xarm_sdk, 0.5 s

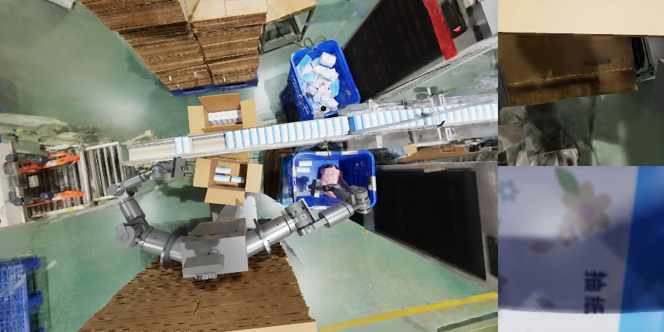R 105 -831 92, -10 3 -99, 95 -31 -11, 56. L 416 295 308, -13 -50 -86, -98 19 3, 65. Camera 336 -214 1592, 4 -1 -100, -10 -99 0
right.set_servo_cartesian([105.0, -831.3, 92.4, -174.0, 0.0, 72.1])
right.set_gripper_position(494)
left.set_servo_cartesian([416.2, 294.6, 308.4, 177.8, -31.0, -99.7])
left.set_gripper_position(578)

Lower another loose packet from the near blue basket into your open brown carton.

right.set_servo_cartesian([114.0, -830.4, 103.8, -174.5, -0.1, 71.6])
right.set_gripper_position(401)
left.set_servo_cartesian([416.2, 294.5, 308.5, 177.8, -30.9, -99.8])
left.set_gripper_position(565)
